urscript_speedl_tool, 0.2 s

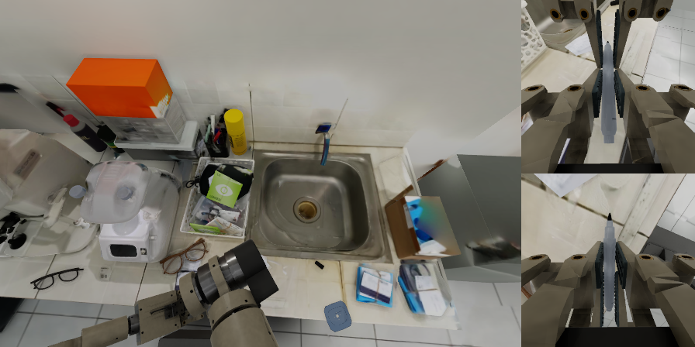R -100 670 -4, 0 100 0, 33 0 -94, 12. L -135 671 -17, 75 61 26, 33 0 -94, 12. Camera 729, -1 88 47, 100 1 0

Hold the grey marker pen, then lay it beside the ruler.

speedl(in_tool([0.003, 0.001, 0.002, 0.00, 0.00, 0.00]), a=5) # right
rq_move(236) # right
speedl(in_tool([0.001, 0.001, 0.003, 0.00, 0.00, 0.00]), a=5) # left
rq_move(244) # left
